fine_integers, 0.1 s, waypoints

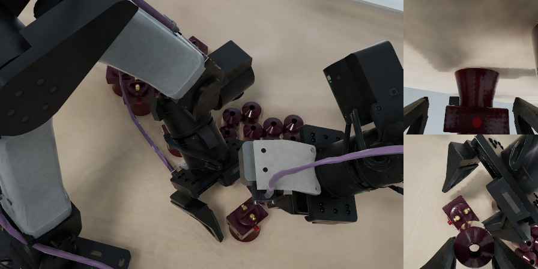R 131 -27 123, -3 55 -84, 94 30 16, 28. L 120 11 35, -44 -56 -70, 82 -58 -4, 73. Camera -117 2 711, 45 12 -89, 25 -97 0
13083,-2741,12285,-15503,-22282,-6352,2815,12038,1141,3533,23293,12319,-10049,7339

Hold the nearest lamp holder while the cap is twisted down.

12870,-3090,11327,-15837,-22307,-6028,0,12544,674,4155,23189,11996,-9958,7365
